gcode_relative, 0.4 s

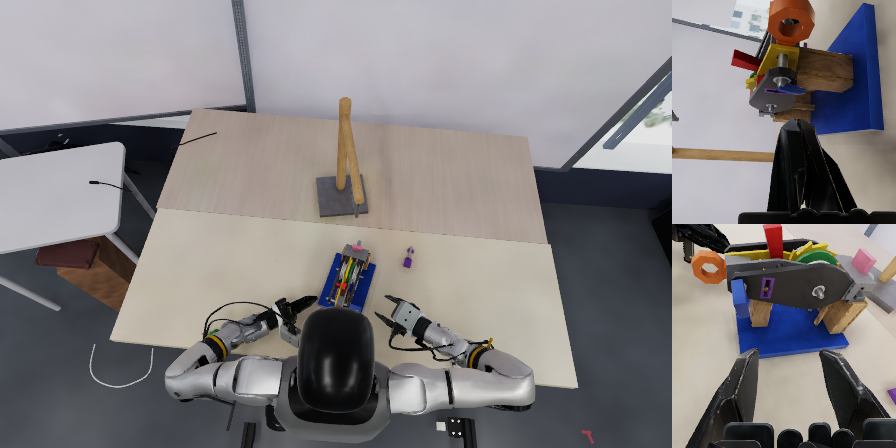R 213 -113 90, 53 73 -43, 85 -48 24, 43. L 224 66 74, 53 -84 -8, -18 -2 -98, 0. Camera -91 8 1041, 49 1 -87, 7 -100 2

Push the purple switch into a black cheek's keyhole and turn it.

T1 G91 G1 X42.1 Y-48.9 Z-23.8 A4.5 B2.8 C-27.0 S44.0
